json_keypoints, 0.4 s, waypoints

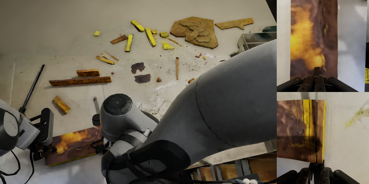R 252 98 36, -17 17 -97, 7 -98 -18, 17. L 307 324 57, -24 -19 -95, -97 -6 25, 0. Camera 147 21 772, 43 -8 -90, -19 -98 0
{"right": {"points": [272.3, 77.9, 152.3, 250.5, 116.5, 39.2, 253.2, 80.0, 32.4]}, "left": {"points": [335.5, 346.5, 171.5, 297.2, 322.9, 59.8, 317.0, 324.1, 54.6]}}

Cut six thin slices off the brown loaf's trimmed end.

{"right": {"points": [267.8, 74.3, 138.9, 242.4, 106.7, 25.8, 243.8, 86.8, 21.6]}, "left": {"points": [347.2, 344.8, 161.3, 310.3, 318.2, 49.8, 330.1, 319.3, 44.8]}}
